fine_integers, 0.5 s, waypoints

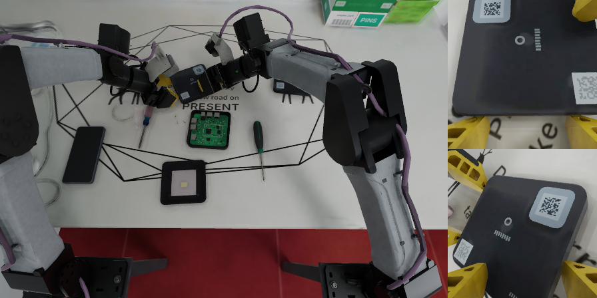R 505 58 28, 17 76 -62, 73 -52 -44, 57. L 485 167 13, 30 -63 -71, -90 -44 1, 58. Camera 54 2 555, 41 1 -91, 2 -100 0
50505,5800,2758,-21582,-8564,-6257,5701,48506,16676,1300,21920,-13658,8858,5764

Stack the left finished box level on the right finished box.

49706,2485,2937,-22185,-7221,-6808,5674,49495,12866,1392,19885,-14090,9980,5720
